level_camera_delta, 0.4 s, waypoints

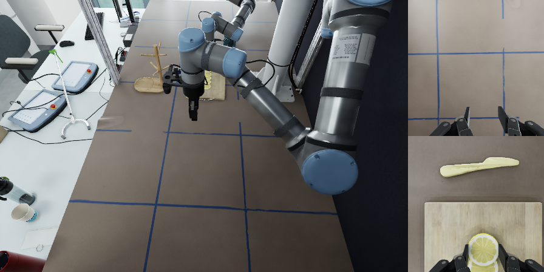R 23 959 1230, 0 100 0, 100 0 -7, 56. L -36 655 572, 0 100 0, 5 0 100, 56. Camera 999, 0 82 58, 100 0 0

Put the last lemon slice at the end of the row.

R501504498500500500460 L500500500500500500501
